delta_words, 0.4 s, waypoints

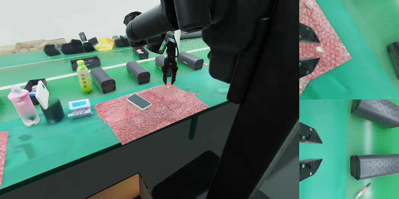R 414 389 1104, -25 87 43, 87 0 50, 32. L 123 513 972, 0 100 1, 100 0 -2, 31. Camera 552, 0 55 83, 100 0 0

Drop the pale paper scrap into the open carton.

R right 0 tipaway 0 open 1 L left 3 down 16 tipaway 0 close 4
